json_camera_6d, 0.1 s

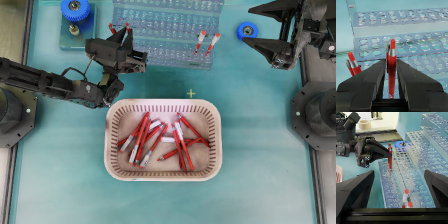R 177 -184 580, -96 -24 15, 27 -94 20, 63. L -108 -213 724, 26 -89 38, 96 26 -4, 11. Camera 793, 2 -21 -98
{"right": {"position": [0.177, -0.184, 0.580], "rotation": [-0.098, -0.233, -0.968, 0.267, -0.943, 0.199], "gripper": 0.063}, "left": {"position": [-0.108, -0.213, 0.724], "rotation": [0.058, -0.375, -0.925, 0.965, 0.259, -0.044], "gripper": 0.011}}

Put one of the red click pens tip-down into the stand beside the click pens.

{"right": {"position": [0.177, -0.185, 0.579], "rotation": [-0.097, -0.233, -0.968, 0.268, -0.942, 0.200], "gripper": 0.064}, "left": {"position": [-0.106, -0.215, 0.730], "rotation": [0.053, -0.403, -0.914, 0.965, 0.257, -0.057], "gripper": 0.000}}
